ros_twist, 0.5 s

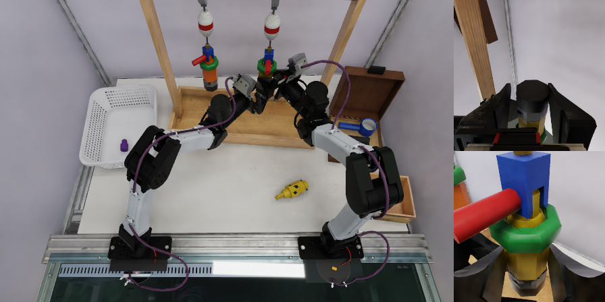R 471 -105 295, 78 60 18, 61 -79 -2, 44. L 469 -99 231, 66 -72 19, 73 68 3, 56. Camera -180 3 948, 50 2 -87, 0 -100 -2

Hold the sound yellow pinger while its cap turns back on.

right_twist: {linear: {x: -0.001, y: 0.003, z: -0.005}, angular: {x: 0.00, y: 0.02, z: 0.00}}
right_gripper: {position: 0.074}
left_twist: {linear: {x: -0.055, y: 0.069, z: -0.005}, angular: {x: 0.02, y: 0.01, z: -0.05}}
left_gripper: {position: 0.056}
